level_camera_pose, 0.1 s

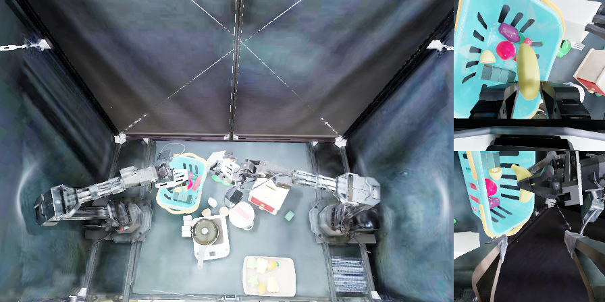R -33 936 354, -77 62 14, -61 -78 11, 61. L -163 1053 356, 36 91 20, 91 -39 11, 25. Camera 1233, 2 90 44, 100 -2 0
R492734338423562514439422511061 L459763339536591520591461511025

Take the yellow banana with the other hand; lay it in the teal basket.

R492734338423562514439422511062 L454771340513599510596484524000
